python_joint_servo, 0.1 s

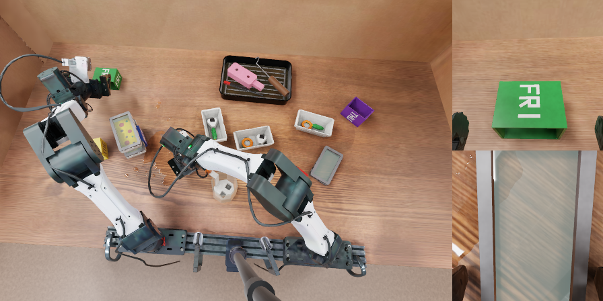R joints 60 130 95 -38 6 20, 264 166 19, 24 19 -95, 62 -79 0, 89. L joints 35 125 82 12 31 19, 522 513 111, 89 0 -45, -1 -100 -2, 94. Camera -19 39 858, 37 1 -93, 6 -100 1
right.servo_j([1.053, 2.266, 1.652, -0.670, 0.108, 0.347])
right.gripper.move(0.089)
left.servo_j([0.613, 2.184, 1.433, 0.206, 0.544, 0.334])
left.gripper.move(0.094)

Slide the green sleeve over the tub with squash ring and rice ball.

right.gripper.move(0.090)
left.servo_j([0.608, 2.274, 1.473, 0.221, 0.538, 0.332])
left.gripper.move(0.095)
